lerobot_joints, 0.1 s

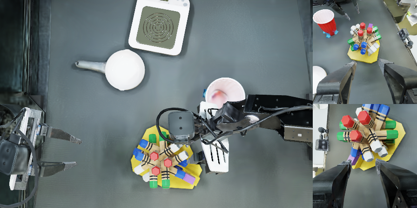R joints -7 -3 25 40 44 -26, -57 -43 169, -40 49 -78, 91 7 -42, 37. L joints -12 -53 53 4 32 -5, -52 200 257, -16 -83 -53, -98 19 0, 35. Camera 7 -5 863, 7 6 -100, 0 -100 -6
{"right_j1.pos": -6.7, "right_j2.pos": -2.8, "right_j3.pos": 24.9, "right_j4.pos": 40.1, "right_j5.pos": 44.3, "right_j6.pos": -26.1, "right_grip.pos": 60, "left_j1.pos": -12.2, "left_j2.pos": -53.1, "left_j3.pos": 53.3, "left_j4.pos": 3.8, "left_j5.pos": 31.8, "left_j6.pos": -4.7, "left_grip.pos": 56}

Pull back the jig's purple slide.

{"right_j1.pos": 1.4, "right_j2.pos": -2.4, "right_j3.pos": 21.1, "right_j4.pos": 23.0, "right_j5.pos": 45.4, "right_j6.pos": -2.8, "right_grip.pos": 61, "left_j1.pos": -12.2, "left_j2.pos": -53.1, "left_j3.pos": 53.3, "left_j4.pos": 3.8, "left_j5.pos": 31.8, "left_j6.pos": -4.7, "left_grip.pos": 58}
